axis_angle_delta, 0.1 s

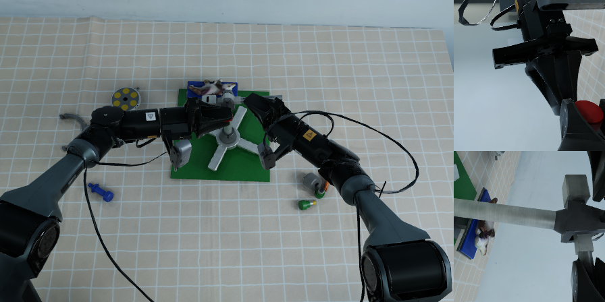R 452 -89 215, 67 74 -10, -2 16 99, 11. L 408 -33 224, 21 -96 -17, -1 18 -98, 23. Camera 32 -47 927, 40 1 -92, 3 -100 0

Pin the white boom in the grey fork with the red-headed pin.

right position: 0.1 -0.1 0.2; rotation: -0.78 0.50 -0.36 0.4; gripper: 0.0
left position: 0.0 -0.2 0.4; rotation: -0.01 0.97 0.22 1.5; gripper: 0.0
